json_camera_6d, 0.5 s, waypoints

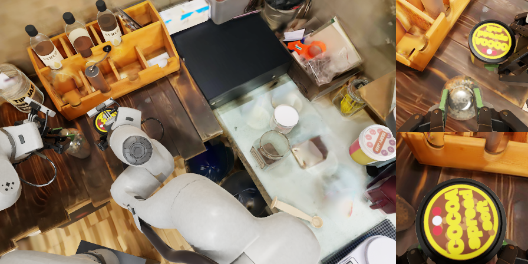R -285 -9 952, -43 -15 89, 76 -60 26, 86. L -403 8 849, 26 -13 96, 89 43 -18, 40. Camera 1051, 0 -39 -92
{"right": {"position": [-0.285, -0.009, 0.952], "rotation": [-0.493, -0.788, -0.370, 0.757, -0.598, 0.264], "gripper": 0.086}, "left": {"position": [-0.403, 0.008, 0.849], "rotation": [0.387, -0.894, -0.227, 0.885, 0.429, -0.180], "gripper": 0.040}}

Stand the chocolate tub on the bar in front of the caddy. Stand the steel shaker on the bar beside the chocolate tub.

{"right": {"position": [-0.283, -0.009, 0.954], "rotation": [-0.497, -0.785, -0.370, 0.757, -0.601, 0.257], "gripper": 0.047}, "left": {"position": [-0.403, 0.008, 0.849], "rotation": [0.387, -0.894, -0.227, 0.885, 0.429, -0.180], "gripper": 0.000}}
